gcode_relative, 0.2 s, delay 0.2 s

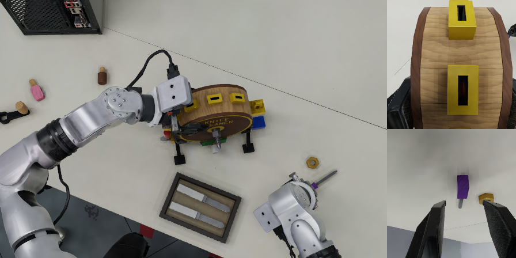R 327 -197 54, 38 -29 -88, 60 80 0, 35. L 374 56 165, 45 -74 -51, -85 -52 1, 62. Camera 105 -38 942, 28 11 -95, 37 -93 0

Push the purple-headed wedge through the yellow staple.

T1 G91 G1 X5.9 Y-5.0 Z-11.7 A0.0 B0.0 C0.0 S35.8
T2 G91 G1 X0.0 Y0.0 Z0.0 A0.0 B0.0 C0.0 S22.1
